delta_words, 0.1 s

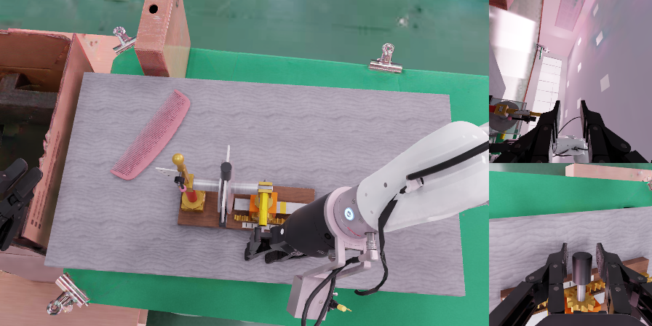R 24 783 125, -43 90 -5, -90 -42 6, 31. L -277 582 196, 67 -18 72, -32 -95 6, 24. Camera 990, 0 94 34, 100 0 0

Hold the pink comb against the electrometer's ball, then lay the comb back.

R away 1 tipaway 1 tipleft 9 open 1 L right 0 tipaway 0 open 1
